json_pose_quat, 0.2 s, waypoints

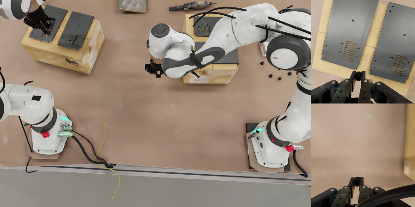R 266 24 76, -3 -1 -100, 4 -100 1, 15. L 374 540 245, 0 1 -100, 4 -100 -1, 16. Camera -278 22 1205, 33 1 -94, 5 -100 1
{"right": {"position": [0.266, 0.024, 0.076], "rotation": [0.007, 1.000, 0.021, -0.017], "gripper": 0.015}, "left": {"position": [0.374, 0.540, 0.245], "rotation": [0.004, -1.000, -0.020, -0.001], "gripper": 0.016}}

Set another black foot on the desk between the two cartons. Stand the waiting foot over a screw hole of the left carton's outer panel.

{"right": {"position": [0.265, 0.038, 0.036], "rotation": [-0.001, 1.000, 0.006, -0.004], "gripper": 0.000}, "left": {"position": [0.385, 0.554, 0.225], "rotation": [0.000, -1.000, -0.008, 0.004], "gripper": 0.000}}
